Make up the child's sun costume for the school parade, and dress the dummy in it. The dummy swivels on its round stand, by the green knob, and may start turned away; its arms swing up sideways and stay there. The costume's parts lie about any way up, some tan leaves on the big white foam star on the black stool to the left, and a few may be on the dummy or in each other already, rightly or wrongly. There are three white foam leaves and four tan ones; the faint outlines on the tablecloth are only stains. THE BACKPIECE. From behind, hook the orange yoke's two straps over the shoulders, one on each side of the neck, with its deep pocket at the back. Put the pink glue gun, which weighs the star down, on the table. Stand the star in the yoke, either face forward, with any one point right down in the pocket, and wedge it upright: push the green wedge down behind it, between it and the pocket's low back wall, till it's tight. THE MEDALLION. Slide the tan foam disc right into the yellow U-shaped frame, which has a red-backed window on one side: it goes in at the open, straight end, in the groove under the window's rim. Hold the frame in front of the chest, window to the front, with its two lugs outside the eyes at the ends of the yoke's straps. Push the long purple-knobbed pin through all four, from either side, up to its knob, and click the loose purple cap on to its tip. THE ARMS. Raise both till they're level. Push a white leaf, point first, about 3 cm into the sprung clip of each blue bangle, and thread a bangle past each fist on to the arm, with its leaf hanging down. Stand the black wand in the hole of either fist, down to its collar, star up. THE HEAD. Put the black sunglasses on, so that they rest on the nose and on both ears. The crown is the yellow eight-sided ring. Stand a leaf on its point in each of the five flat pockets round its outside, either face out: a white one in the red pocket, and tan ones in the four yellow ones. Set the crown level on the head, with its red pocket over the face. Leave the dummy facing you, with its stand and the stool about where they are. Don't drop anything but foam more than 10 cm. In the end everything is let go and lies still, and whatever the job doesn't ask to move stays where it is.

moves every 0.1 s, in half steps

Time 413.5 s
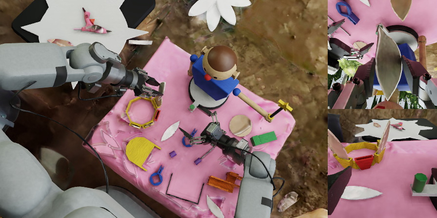C575 R526799324425526561563499578100e560743201 L506771338566575501476519595034e382668314

L495534469520530494490
L495536473520530494490
L496542475520530494490
L496546475520530494490
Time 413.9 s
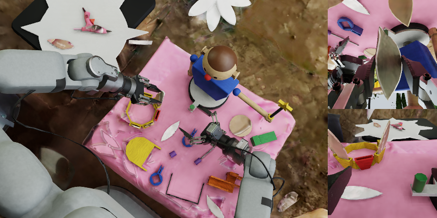C575 R526799324425526561563499578100e560743201 L506777334570572498499504600034e382669314

L495550473520530494490
L493552474520530494490
L492550477518526495490e510526506
L493544483513522495490e509526504
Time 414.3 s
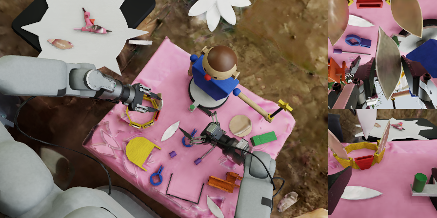C575 R526799324425526561563499578100e560743201 L505786329572569494519489598034e385672316

L498534488512518496490
L499520494506510499490
L499514494505508497490
L498516492507510496490
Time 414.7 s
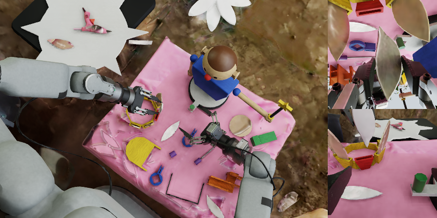C575 R526799324425526561563499578100e560743201 L505790328573568492527482595034e386675317

L497520490506508499490
L498516492504506500490
L499514494504508498490
L499514494505508497490
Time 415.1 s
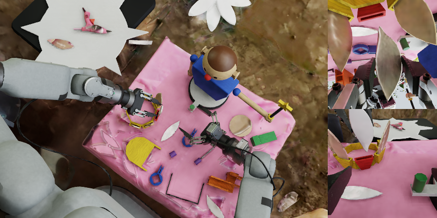C575 R526799324425526561563499578100e560743201 L505793327574567491532478592034e387676318

L497516495506508499490
L498512492
L499506498
hold
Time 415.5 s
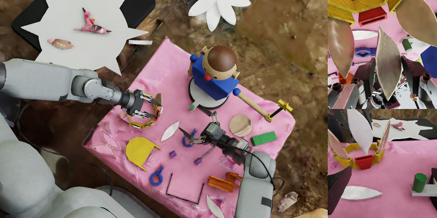C575 R526799324425526561563499578100e560743201 L505794327574567490534476591034e388677318

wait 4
L495502494
L491504491
L492502493
L492502497
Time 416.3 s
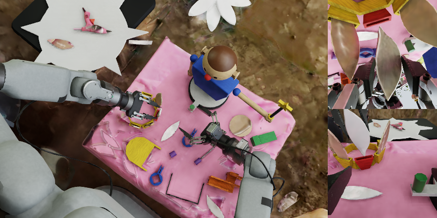C575 R526799324425526561563499578100e560743201 L504795325574567490535476591034e388677318

L493504499
L493510499
L495512503
L496512502
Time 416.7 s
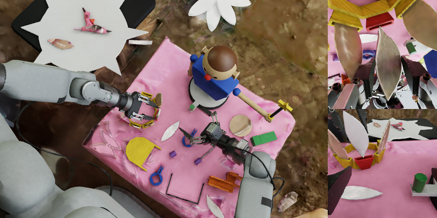C575 R526799324425526561563499578100e560743201 L503796325574567490534476591034e388677318

L498512501
L496512502
L500500500500500500490
L500500500
